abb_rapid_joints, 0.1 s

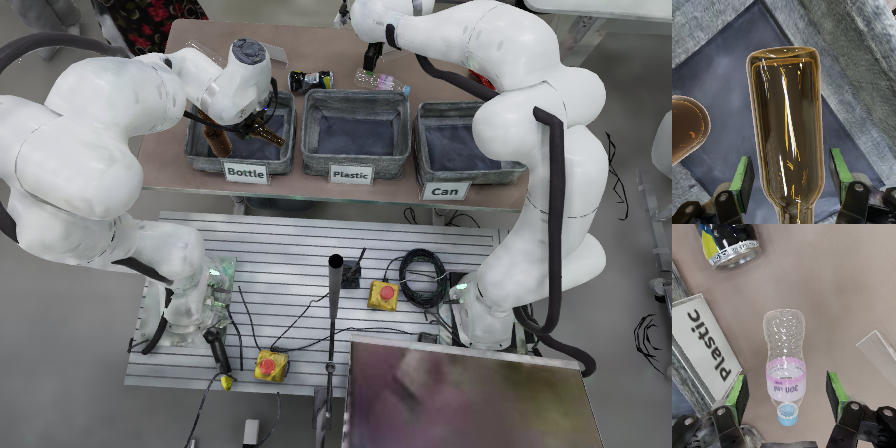R joints 22 29 9 -86 -4 115 -39, 605 -69 98, 0 0 -100, 96 -28 0, 74. L joints -3 -8 -21 -148 14 142 -94, 418 264 30, 10 18 -98, 88 -48 0, 68. Camera -202 4 1004, 33 1 -94, 6 -100 1
T_ROB_R: MoveAbsJ [22.2,29.5,8.9,-86.1,-4.0,114.8,-39.1], vmax, fine, tool0;
T_ROB_R: g_MoveTo 74.0;
T_ROB_L: MoveAbsJ [-2.7,-8.0,-21.3,-148.4,13.9,141.5,-94.0], vmax, fine, tool0;
T_ROB_L: g_MoveTo 68.5;

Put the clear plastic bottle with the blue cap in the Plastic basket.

T_ROB_R: MoveAbsJ [22.3,29.5,8.8,-86.4,-3.9,115.4,-39.2], vmax, fine, tool0;
T_ROB_R: g_MoveTo 73.4;
T_ROB_L: MoveAbsJ [-2.6,-8.0,-21.3,-148.5,13.9,141.6,-93.9], vmax, fine, tool0;
T_ROB_L: g_MoveTo 69.0;
